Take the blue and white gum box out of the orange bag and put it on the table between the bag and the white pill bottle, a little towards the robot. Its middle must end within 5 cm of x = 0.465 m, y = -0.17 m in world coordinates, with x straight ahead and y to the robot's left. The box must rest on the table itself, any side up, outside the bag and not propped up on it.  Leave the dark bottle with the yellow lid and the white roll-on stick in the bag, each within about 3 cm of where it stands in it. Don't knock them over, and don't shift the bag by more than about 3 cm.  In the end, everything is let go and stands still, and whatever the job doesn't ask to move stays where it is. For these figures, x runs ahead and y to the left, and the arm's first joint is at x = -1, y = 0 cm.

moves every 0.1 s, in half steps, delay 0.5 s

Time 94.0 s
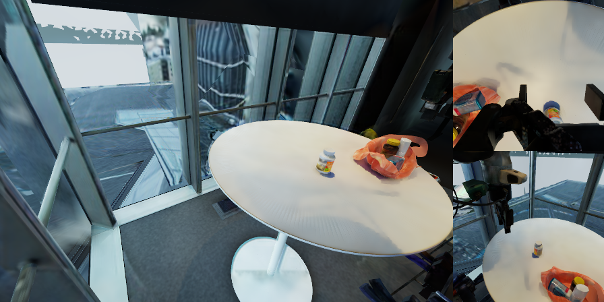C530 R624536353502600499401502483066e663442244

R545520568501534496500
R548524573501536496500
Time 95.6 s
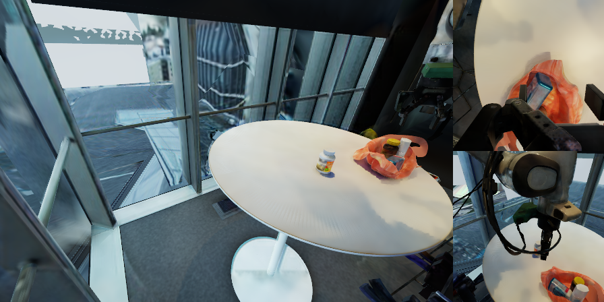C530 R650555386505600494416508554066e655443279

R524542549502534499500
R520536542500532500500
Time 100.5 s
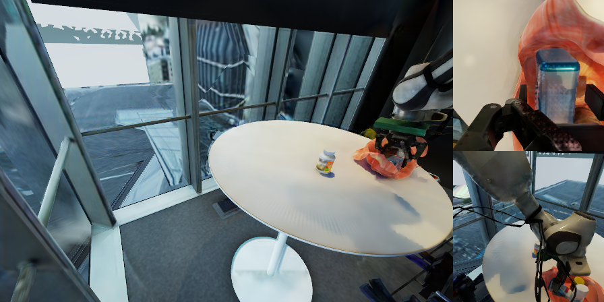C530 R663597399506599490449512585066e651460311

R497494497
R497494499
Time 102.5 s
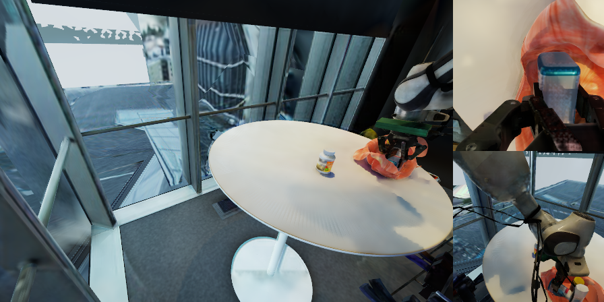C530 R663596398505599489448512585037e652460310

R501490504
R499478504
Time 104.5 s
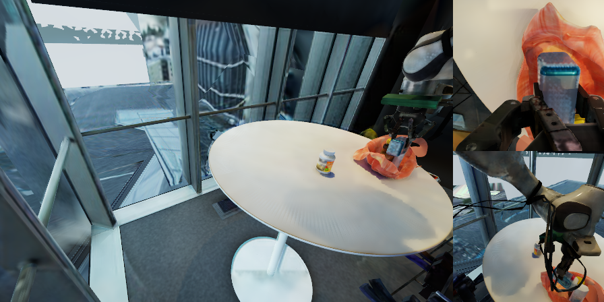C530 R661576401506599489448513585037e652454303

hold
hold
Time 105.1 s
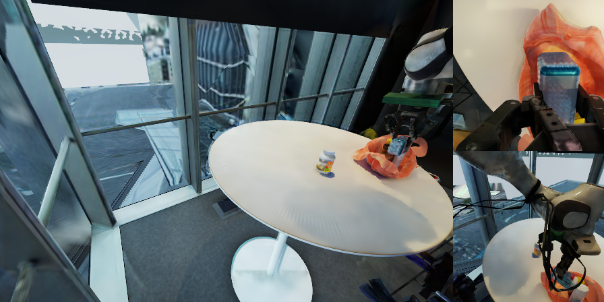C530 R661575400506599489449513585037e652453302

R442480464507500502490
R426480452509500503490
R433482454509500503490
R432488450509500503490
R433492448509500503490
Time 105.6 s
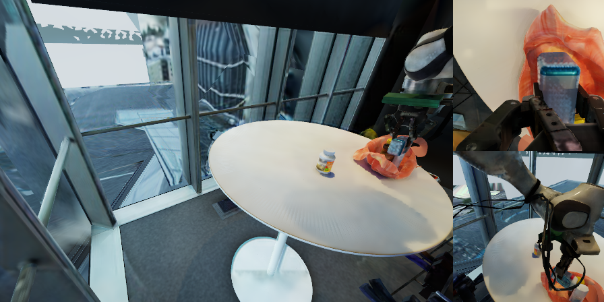C530 R660575399506599489449513585037e652453301

R433496448509500503490
R429498447509500503490
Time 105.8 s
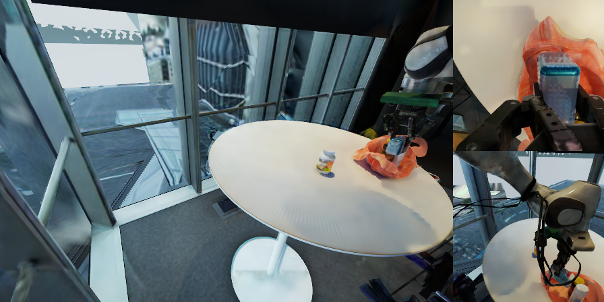C530 R653573396506599491448510585037e651451297

R424500447509500503490
R427500450509502501490
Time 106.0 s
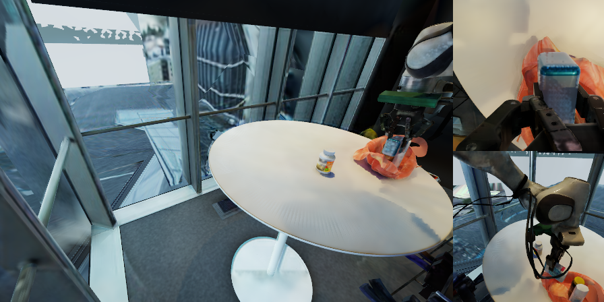C530 R649572393505600493448509585037e651449294

R435520454509502501490
R441540460509502503490
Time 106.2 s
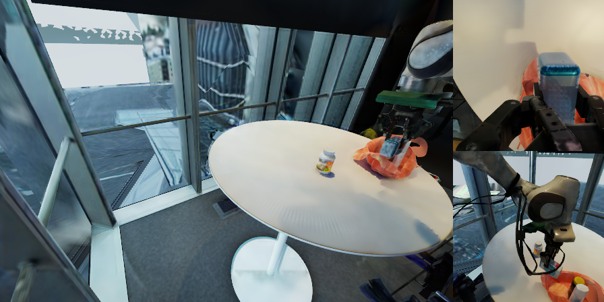C530 R644572389505600495448507585037e651448290

R452550467508500504490
R471566480
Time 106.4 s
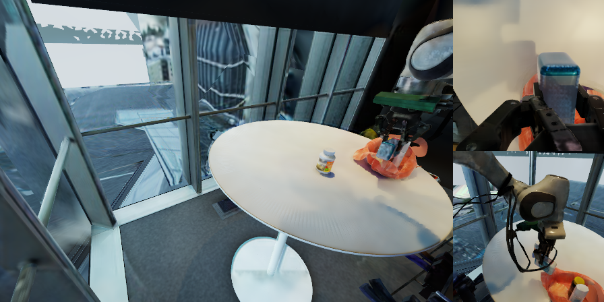C530 R638573385504600496448505585037e650446287

R485570492
R493572504
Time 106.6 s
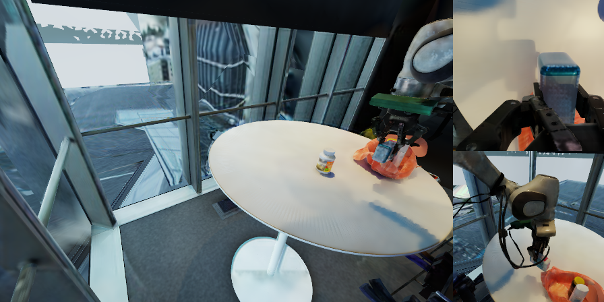C530 R632573382504600498448504585037e650445285

R495560512
R494554514
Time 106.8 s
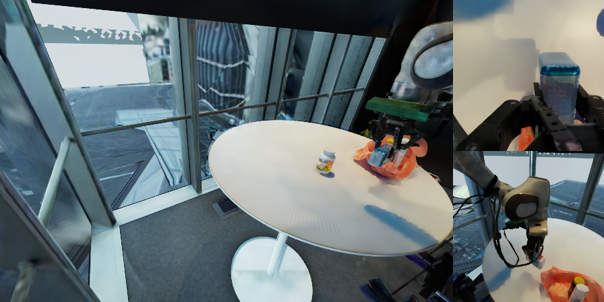C530 R628577378503600500448501585037e649445284

R493546517
R492542515
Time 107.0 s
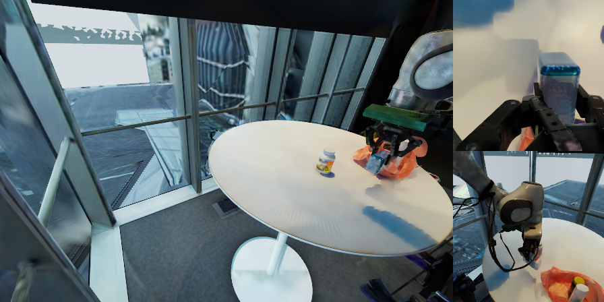C530 R627581376503600501448500585037e649445284

R492538515
R492534515
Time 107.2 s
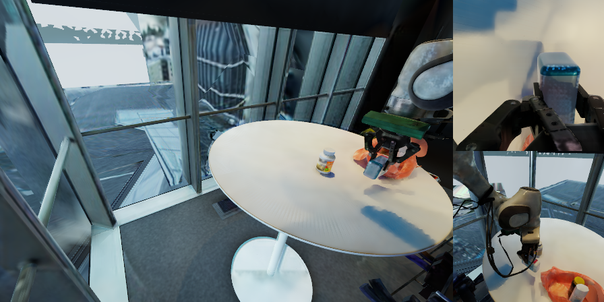C530 R627586375503600501447500585037e648446287

R492528513
R492526513
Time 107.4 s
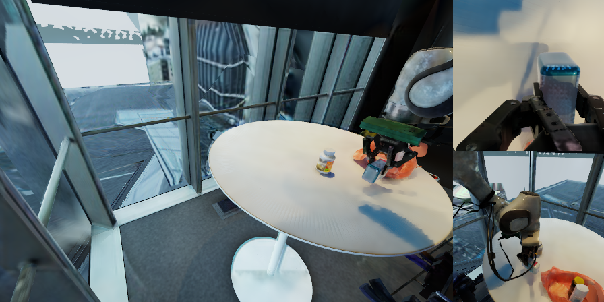C530 R627589375503600501447501585037e647447289

R492526513
R492528513
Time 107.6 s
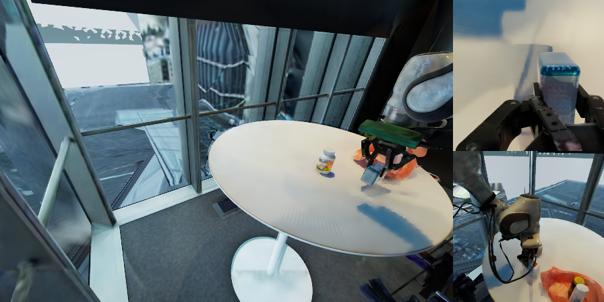C530 R627592376504600502447501585037e646448291

R492526513
R492522513
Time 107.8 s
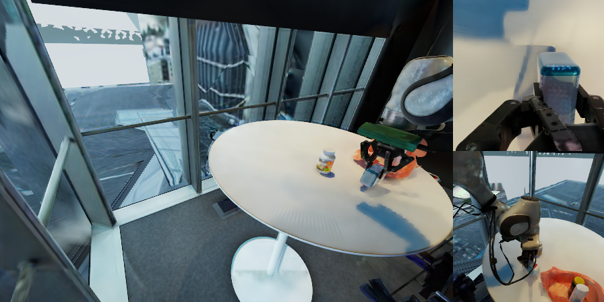C530 R627593376504600502447501585037e646449291

R492516513
R490512514
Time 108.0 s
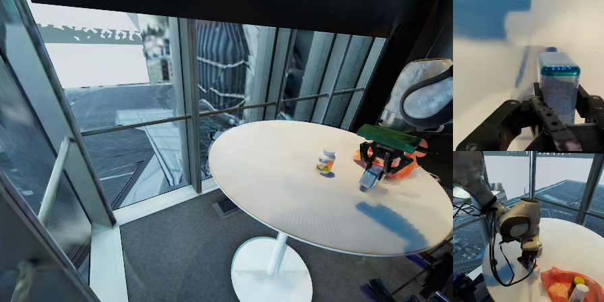C530 R627594376504600502447501585037e645449292

R490510514
R492510513
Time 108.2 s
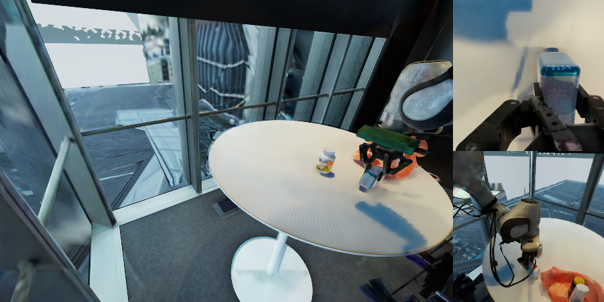C530 R627595376504600502447501585037e645449293

R495508512
R501506510
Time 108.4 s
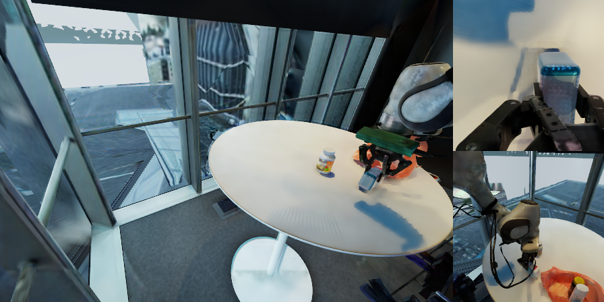C530 R627596375504600502447501585037e645450293

R502502508
R503500503
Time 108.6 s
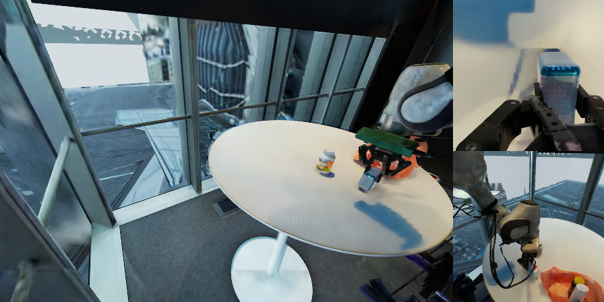C530 R627596376503600502448500585037e645450294

hold
hold
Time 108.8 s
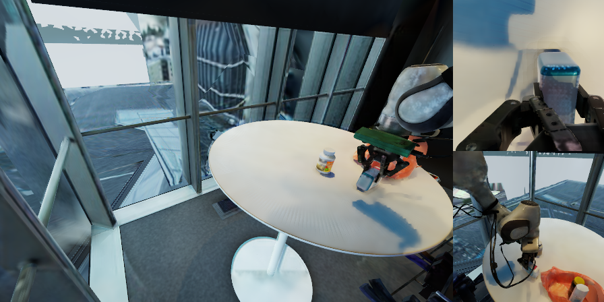C530 R626597377502600502449500586037e644450295

R501498497
R501498497
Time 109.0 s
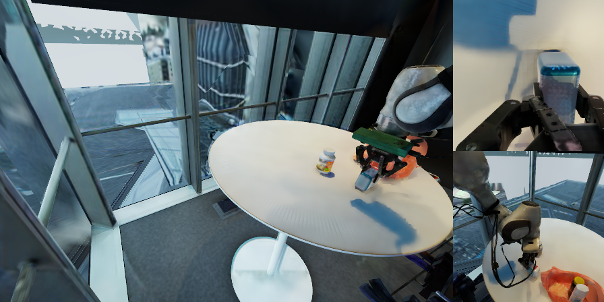C530 R626597377502600502449500586037e644451296

R501498497
R501498497
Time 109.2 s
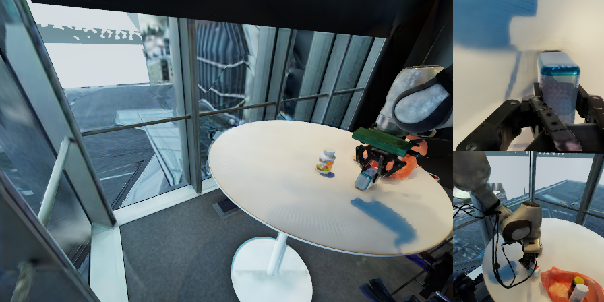C530 R626597378502600502449500586037e644451296

R501498497
R501498496
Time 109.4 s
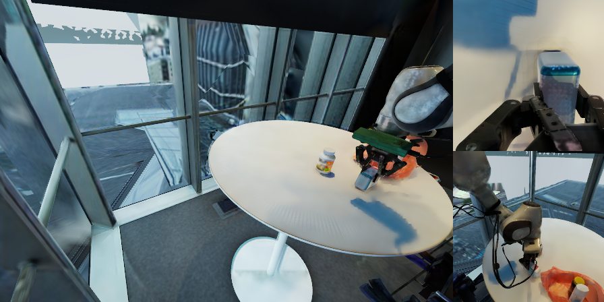C530 R626597378502600502448500586037e644451296

R501498496
R501498496500500500529
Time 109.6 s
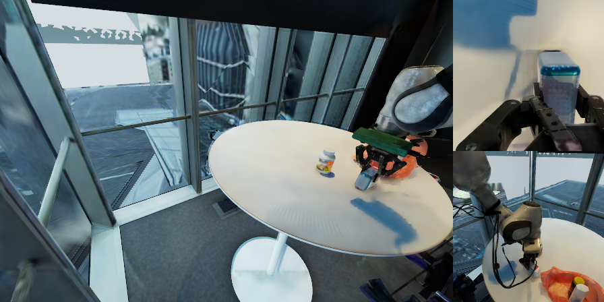C530 R626597378502600502448500586037e644451296

R501498496500500500529
R501498496500500500529
R501498496500500500522
R501498496500500500514
R501498496500500500505
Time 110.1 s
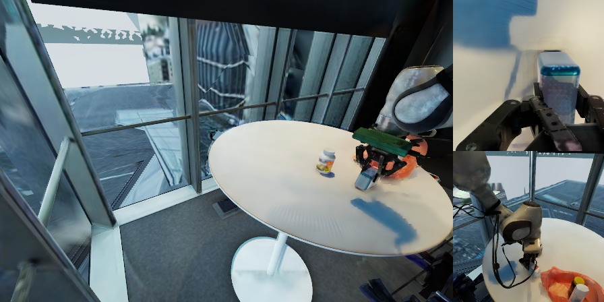C530 R626597378502600502448500586037e644451296

R501498496
hold
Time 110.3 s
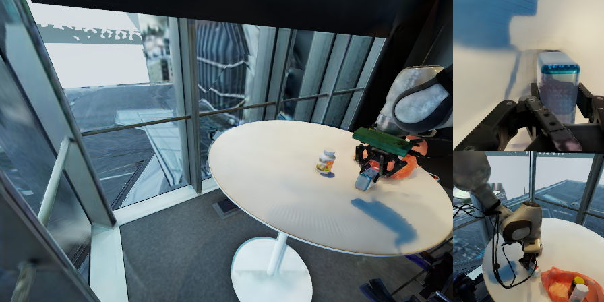C530 R626597378502600502448500586056e644451296

hold
hold
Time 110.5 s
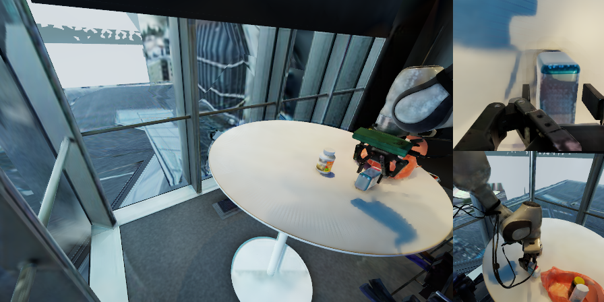C530 R626597378502600502448500586066e644451296

hold
hold
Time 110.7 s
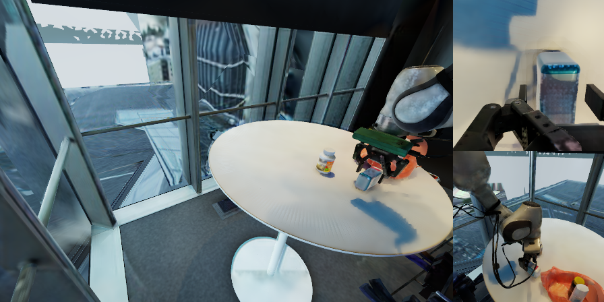C530 R626597377502600502448500586066e644451296

hold
R499484503
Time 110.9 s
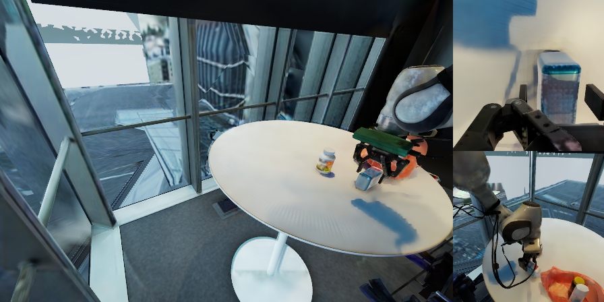C530 R626597377502600502448500586066e644451295

R499468503
R500438500
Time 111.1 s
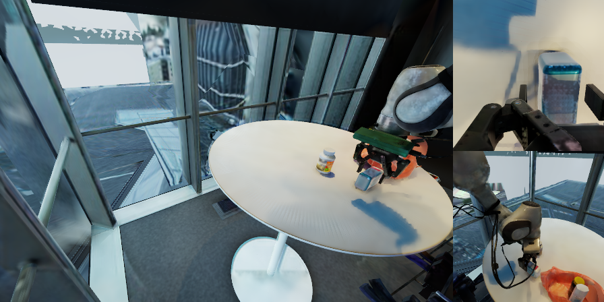C530 R626596377502600502448499586066e644450295

R501416497
R501396497
R504386499
R506394498
R506410500
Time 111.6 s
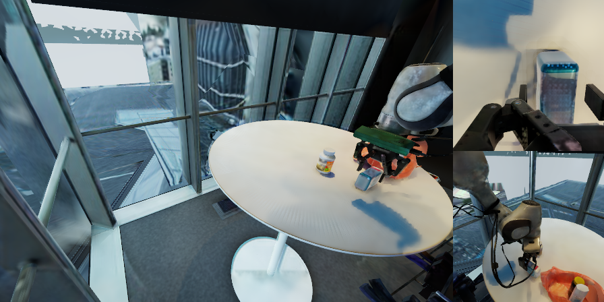C530 R626594378502600502448499586066e645449293

R507444502
R508472504498500494500
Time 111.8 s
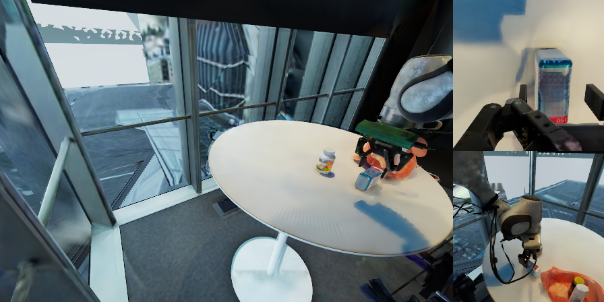C530 R626588377501600502448499586066e647447289

R508492506498502494500
R508502506498502494500
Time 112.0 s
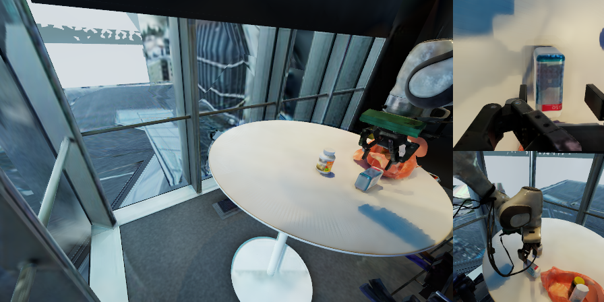C530 R625577377500600502448498586066e649445282

R508504506498502494500
R508504506498502494500
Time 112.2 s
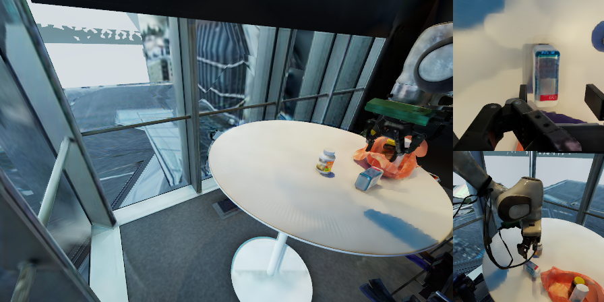C530 R625573377500600503448498585066e651444280

R504502507498502494500
R501502508
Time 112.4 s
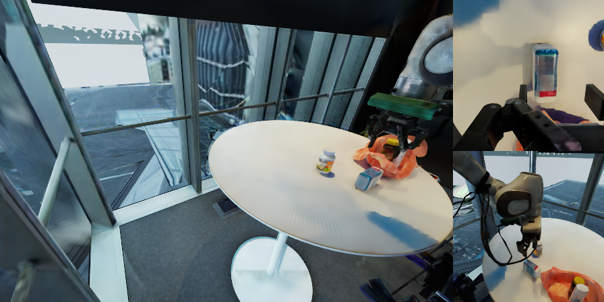C530 R625572376500600503448498585066e651443278

R497502509
R496504508
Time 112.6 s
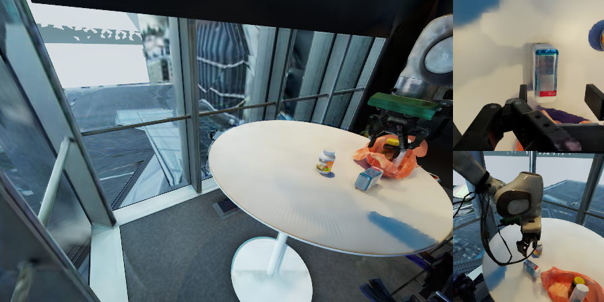C530 R626572376501600502448498585066e651443278

R497504505
hold
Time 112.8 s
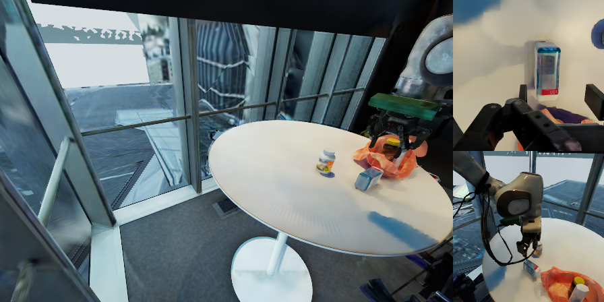C530 R627572376502600502448499585066e651443278

hold
hold
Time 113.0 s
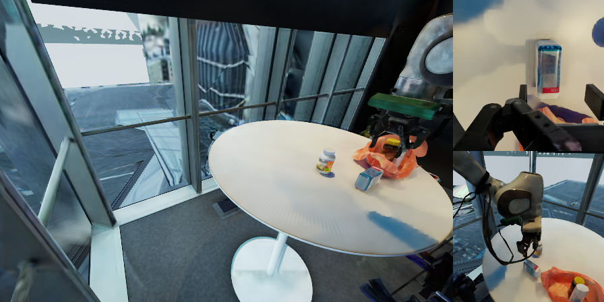C530 R626571377502600502448500586066e651443279

hold
hold
